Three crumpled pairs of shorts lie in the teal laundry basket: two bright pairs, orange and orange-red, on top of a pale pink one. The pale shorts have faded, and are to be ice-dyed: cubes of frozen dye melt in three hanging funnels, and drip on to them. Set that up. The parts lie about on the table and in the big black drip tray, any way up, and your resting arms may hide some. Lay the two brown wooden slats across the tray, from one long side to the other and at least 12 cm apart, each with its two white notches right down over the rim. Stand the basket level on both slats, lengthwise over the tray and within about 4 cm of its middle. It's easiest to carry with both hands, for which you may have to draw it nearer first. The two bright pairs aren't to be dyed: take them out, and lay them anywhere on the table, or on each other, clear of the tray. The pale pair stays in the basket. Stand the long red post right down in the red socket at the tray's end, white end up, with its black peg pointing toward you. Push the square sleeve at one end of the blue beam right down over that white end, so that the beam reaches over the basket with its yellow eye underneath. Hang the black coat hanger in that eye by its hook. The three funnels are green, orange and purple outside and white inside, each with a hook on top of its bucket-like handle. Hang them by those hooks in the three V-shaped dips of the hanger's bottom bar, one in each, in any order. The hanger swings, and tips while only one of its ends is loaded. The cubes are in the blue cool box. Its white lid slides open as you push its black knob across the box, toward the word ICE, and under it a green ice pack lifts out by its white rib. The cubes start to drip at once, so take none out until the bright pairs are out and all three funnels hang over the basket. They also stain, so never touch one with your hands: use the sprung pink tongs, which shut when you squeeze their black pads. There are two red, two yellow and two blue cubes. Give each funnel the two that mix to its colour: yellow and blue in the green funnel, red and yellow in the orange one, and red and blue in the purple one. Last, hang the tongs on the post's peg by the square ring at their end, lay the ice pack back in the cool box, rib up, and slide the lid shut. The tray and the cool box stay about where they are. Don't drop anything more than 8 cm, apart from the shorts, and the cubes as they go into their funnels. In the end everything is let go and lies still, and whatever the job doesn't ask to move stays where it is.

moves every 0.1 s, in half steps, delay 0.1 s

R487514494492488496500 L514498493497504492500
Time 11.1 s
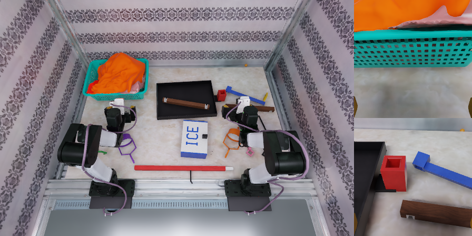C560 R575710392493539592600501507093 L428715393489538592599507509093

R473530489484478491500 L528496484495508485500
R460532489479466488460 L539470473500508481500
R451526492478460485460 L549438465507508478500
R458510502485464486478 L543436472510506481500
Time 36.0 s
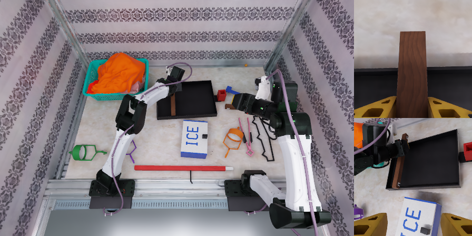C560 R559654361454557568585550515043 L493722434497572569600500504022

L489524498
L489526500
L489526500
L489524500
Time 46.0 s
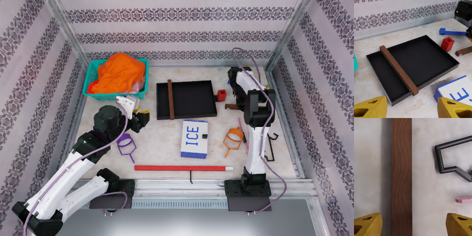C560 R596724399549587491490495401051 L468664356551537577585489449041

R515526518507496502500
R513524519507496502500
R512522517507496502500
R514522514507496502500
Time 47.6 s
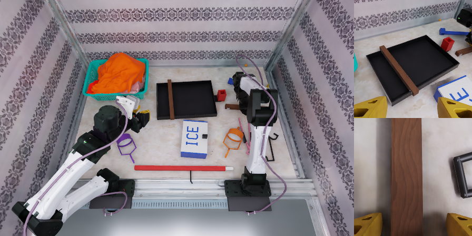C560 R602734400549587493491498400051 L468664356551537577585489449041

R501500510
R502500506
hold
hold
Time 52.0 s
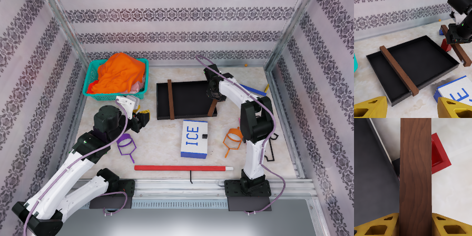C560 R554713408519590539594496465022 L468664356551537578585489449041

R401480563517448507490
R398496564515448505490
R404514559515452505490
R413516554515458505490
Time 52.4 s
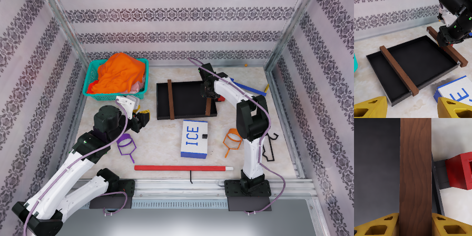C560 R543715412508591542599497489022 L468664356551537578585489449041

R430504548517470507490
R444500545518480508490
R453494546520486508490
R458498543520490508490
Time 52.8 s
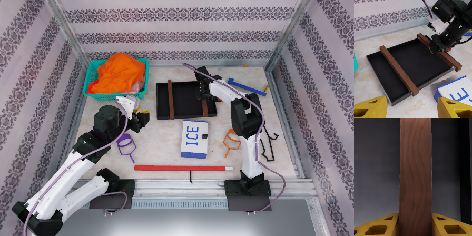C560 R537722415501591541600497503022 L468664356551537578585489449041

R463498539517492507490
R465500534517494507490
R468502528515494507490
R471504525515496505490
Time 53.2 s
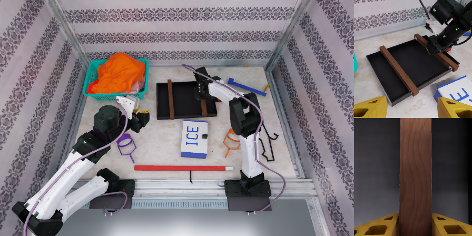C560 R536723417499590543600498505022 L468664356551537578585489449041

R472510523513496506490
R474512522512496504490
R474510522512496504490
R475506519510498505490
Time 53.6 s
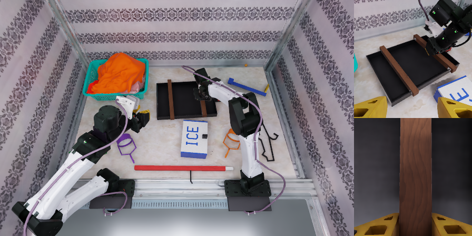C560 R535725417499590544600499506022 L468664356551537578585489449041

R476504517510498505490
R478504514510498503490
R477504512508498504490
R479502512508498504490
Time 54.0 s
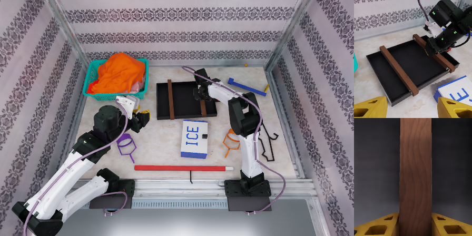C560 R535726418498589546600499506022 L468664356551537578585489449041

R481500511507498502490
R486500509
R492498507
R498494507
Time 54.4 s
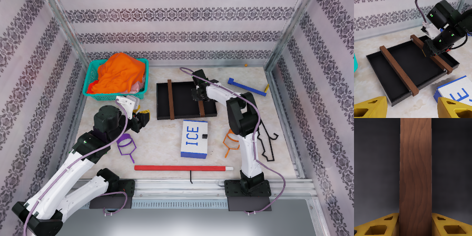C560 R532727419497588547600500507022 L468664356551537578585489449041

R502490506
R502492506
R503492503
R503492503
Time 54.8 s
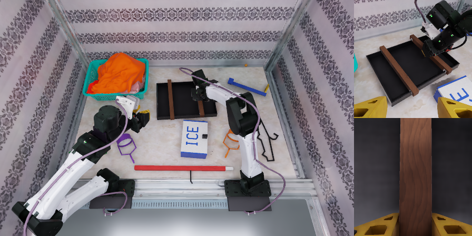C560 R532727419497588548600499507022 L468664356551537578585489449041

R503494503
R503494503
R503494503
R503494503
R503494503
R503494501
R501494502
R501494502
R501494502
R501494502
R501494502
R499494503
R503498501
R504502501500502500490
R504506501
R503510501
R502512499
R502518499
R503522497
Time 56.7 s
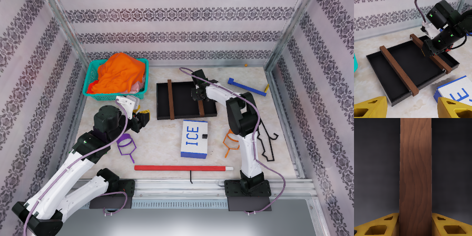C560 R532726420497587549600500507022 L468664356551537578585489449041

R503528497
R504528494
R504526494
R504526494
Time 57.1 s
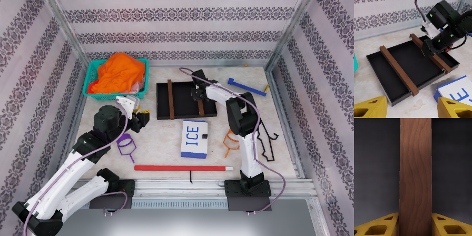C560 R532727420497587549600500507022 L468664356551537578585489449041

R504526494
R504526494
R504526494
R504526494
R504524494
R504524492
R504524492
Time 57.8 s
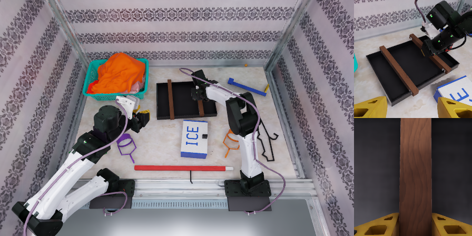C560 R532727420497587550600500507022 L468664356551537578585489449041

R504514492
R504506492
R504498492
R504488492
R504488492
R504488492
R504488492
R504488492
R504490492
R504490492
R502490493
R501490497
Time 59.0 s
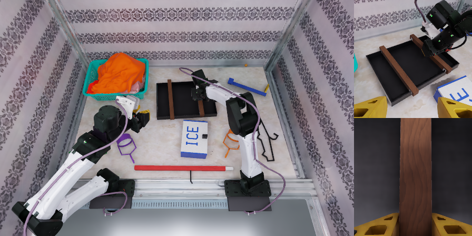C560 R532727419498588547600499507022 L468664356551537578585489449041

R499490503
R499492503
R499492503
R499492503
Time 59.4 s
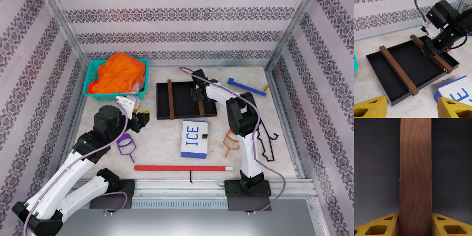C560 R532726419498588547600499507022 L468664356551537578585489449041

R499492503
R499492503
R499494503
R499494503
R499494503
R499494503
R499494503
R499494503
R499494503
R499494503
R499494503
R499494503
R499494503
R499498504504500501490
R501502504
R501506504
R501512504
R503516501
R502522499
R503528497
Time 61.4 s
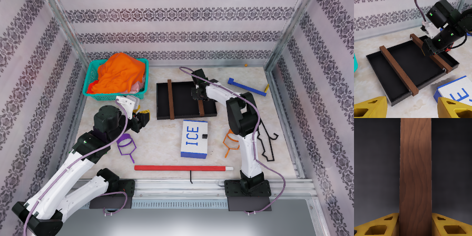C560 R532726420497587549600500507022 L468664356551537578585489449041

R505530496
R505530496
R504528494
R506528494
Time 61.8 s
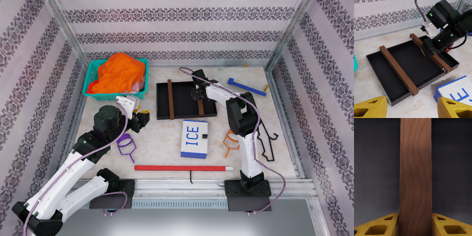C560 R532726420497587550600500507022 L468664356551537578585489449041

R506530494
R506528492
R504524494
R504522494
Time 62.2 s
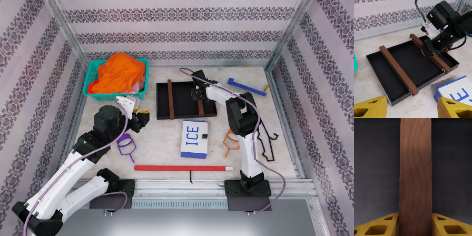C560 R532727420497587550600500507022 L468664356551537578585489449041

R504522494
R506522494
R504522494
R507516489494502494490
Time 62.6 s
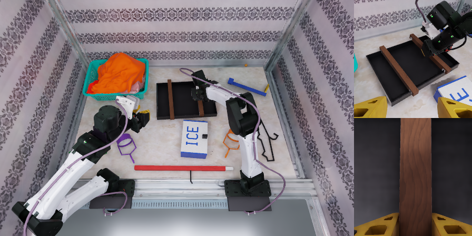C560 R532727420496586550600500507022 L468664356551537578585489449041

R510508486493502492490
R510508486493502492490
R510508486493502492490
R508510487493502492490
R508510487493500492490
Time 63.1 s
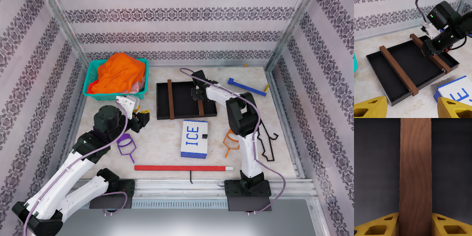C560 R532727420497586551600500505022 L468664356551537578585489449041

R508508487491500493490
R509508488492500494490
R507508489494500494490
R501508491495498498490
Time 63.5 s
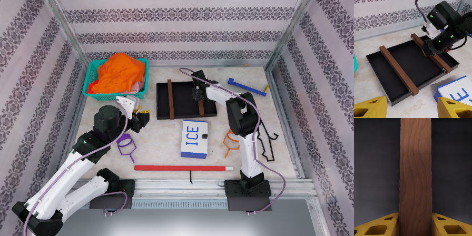C560 R533727420500587550600498504022 L468664356551537578585489449041

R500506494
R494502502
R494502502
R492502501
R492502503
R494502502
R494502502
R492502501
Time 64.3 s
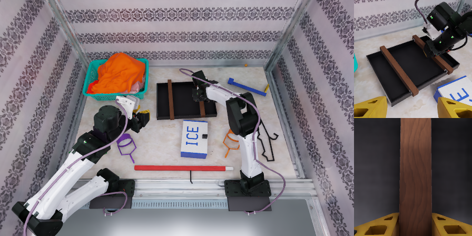C560 R534727418502588548600496504022 L468664356551537578585489449041

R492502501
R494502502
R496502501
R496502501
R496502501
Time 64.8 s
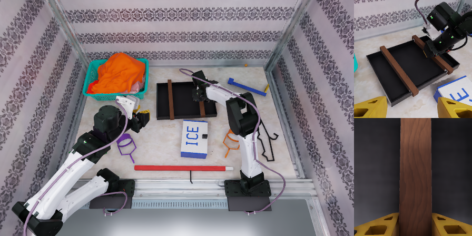C560 R534728418501588548600497505022 L468664356551537578585489449041

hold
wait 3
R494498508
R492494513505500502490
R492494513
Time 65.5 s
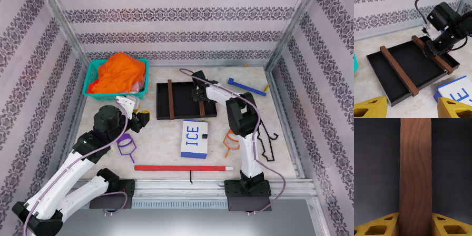C560 R533728418500588547600498505022 L468664356551537578585489449041

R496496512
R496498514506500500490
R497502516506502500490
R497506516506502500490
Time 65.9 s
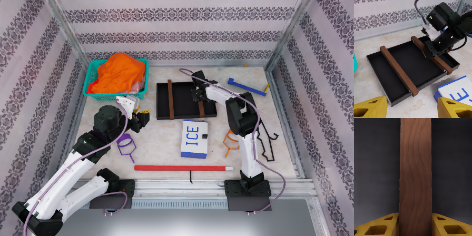C560 R533728418499588547600498506022 L468664356551537578585489449041

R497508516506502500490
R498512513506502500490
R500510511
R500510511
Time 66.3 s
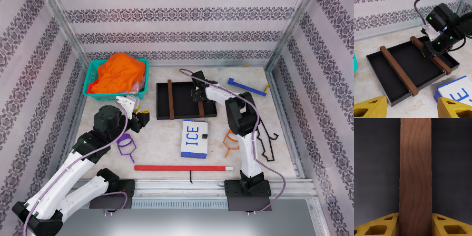C560 R532729419498588548600499506022 L468664356551537578585489449041

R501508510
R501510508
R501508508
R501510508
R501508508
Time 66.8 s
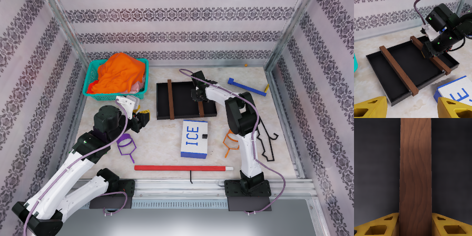C560 R532729420498587548600499506022 L468664356551537578585489449041

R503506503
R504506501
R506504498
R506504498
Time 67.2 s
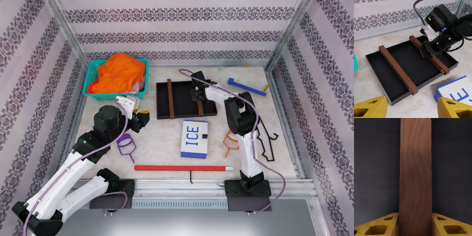C560 R532730421497587550600500506022 L468664356551537578585489449041

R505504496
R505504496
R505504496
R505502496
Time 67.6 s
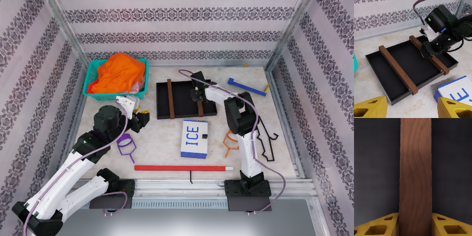C560 R532730421498586550600499506022 L468664356551537578585489449041

R505502496
R505502496
R505502496
R505502496
R503502497
R502502495
R502502495
R503502497
R503502497
R502502495
R500502500500500500520 L503502508504502501505
R497502503500500500520 L505504515509504501505
R497502503500500500517 L487516534506500504500
R494500506 L465528551501494510500
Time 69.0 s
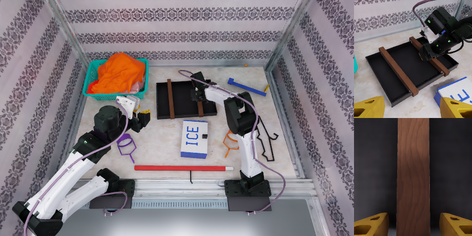C560 R532731420500587550600497505041 L468664358551535578585490449045

R494496506 L460528555498494511500
R497484497499500503500 L459530551496496512500
R499474490496500501500 L455530548496498512500
R502464482496502499500 L445526549498496511500
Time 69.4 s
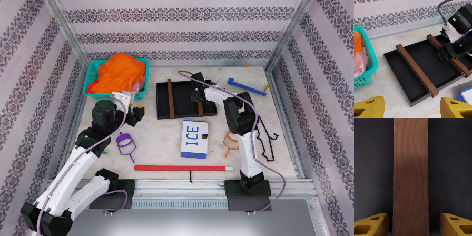C560 R533732419501588548600496505041 L458669367541541581590493458045

R500460487 L465512532500502506500
R495442491 L465510532500502506500
R490424495505500507500 L457510534499500504500
R487410494507500508500 L439510543498496507500
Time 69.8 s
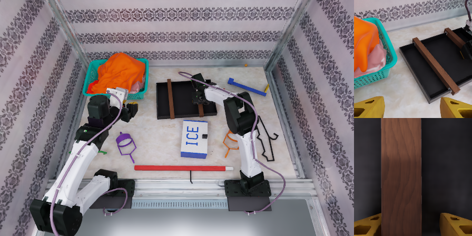C560 R535733416504590543600493505041 L449673373535544583593496463045

R485408501510500509500 L456502533
R483396506512500511500 L458494530501502504500
R482392510512500511500 L453484534505500502500
R481386511512500511500 L434484541505496502500
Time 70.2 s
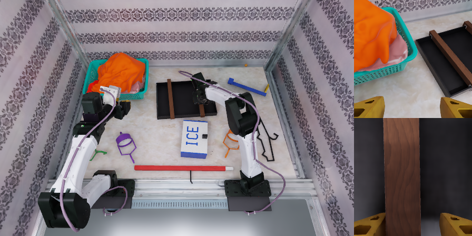C560 R536730414505591541600492505041 L440677377529548583595496469045

R480390516515500512500 L454486533505500502500
R479388512515498512500 L454484531505502502500
R480388509515498512500 L448480533508500504500
R480382509515498512500 L429480540506496504500
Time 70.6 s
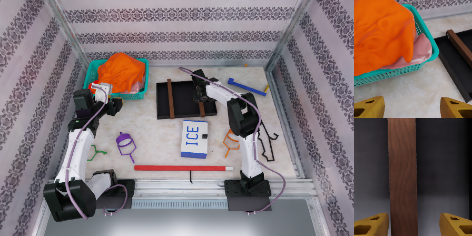C560 R536725414505591540600492505041 L430678381524549584597497474045

R478390510515498512500 L450482533505498502500
R477384519520500514500 L452482532505500502500
R478382527524502515500 L446482534507500502500
R476374534529506517500 L425484539505496502500
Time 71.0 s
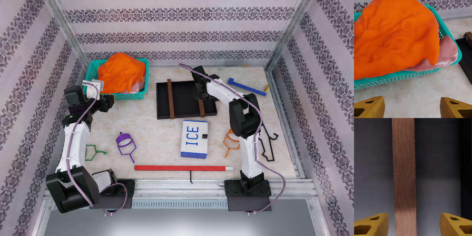C560 R535719414505591541600492505041 L419678385518550585598498480045

R477382531527504516500 L446486532505498502500
R472394529529506515506 L448484533505498502500
R464406525528508513506 L446484538505498502500
R458414526530510513500 L425484546505494502500
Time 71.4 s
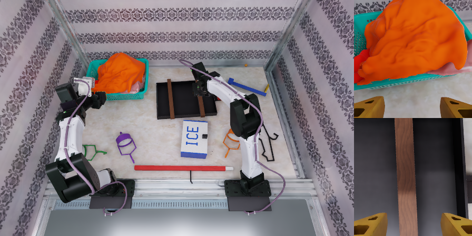C560 R534714416505589546600493502046 L408678390512550586599498487045

R461416529531508515500 L441488538505496502500
R443418518531508515500 L445492537505496502500
R425420510533506514500 L443490542505496502500
R406422497534504511500 L425492552505492502500
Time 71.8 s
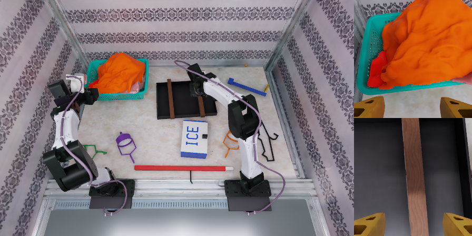C560 R530713416508587549600492499046 L399679395507550586600499492045

R420424503530502513500 L440492540505494502500
R424424502531504515500 L443500544503496501500
R426422501531506515500 L441502549503496501500
R418418497535508515500 L427506562503494501500
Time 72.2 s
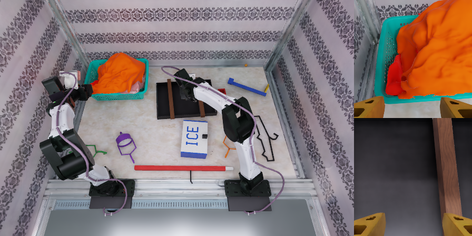C560 R518711411508583555600490499046 L389680402503550586600499497045

R429422502531506516500 L444508545
R421422498531502516500 L452514543503496501500
R421422498532504518500 L454514544503496501500
R411422495534502518500 L445518555
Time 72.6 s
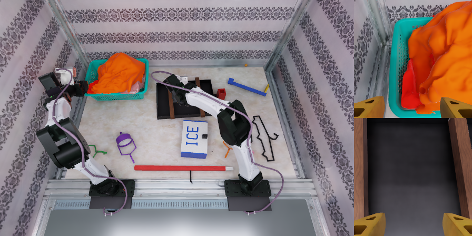C560 R509709407509579560599489500046 L382683408501551586600499499045

R398426487534500518500 L447524553501494502500
R392434483532500518500 L455528546
R397446484529500517500 L462526543
R404460481529502515500 L469522539
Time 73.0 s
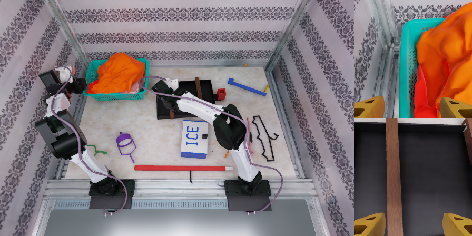C560 R496704401505573569600491502046 L377688415500551586600499501045

R408466480529502515500 L474522535
R405466477529500515500 L479522531
R407462478529502517500 L482528532
R415460481528502520500 L485532535
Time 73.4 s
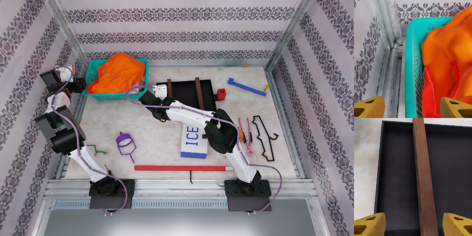C560 R484705394504566575599489504046 L374691418499551586600500501045

R428458488526504520500 L487532534
R440460494524504519500 L487530530
R452458502519504519500 L490518527
R458460502517504519500 L492516526
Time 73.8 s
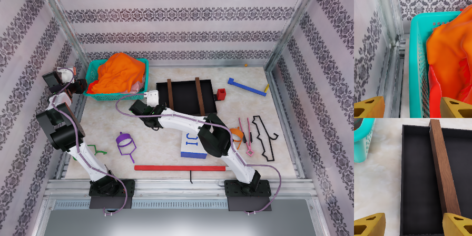C560 R475706389503560580599490504046 L372697421498551586600500502045

R458460502516504520500 L495516527
R458462502516502520500 L496522529
R458464500516502520500 L497524529
R460464500515502518500 L497524527
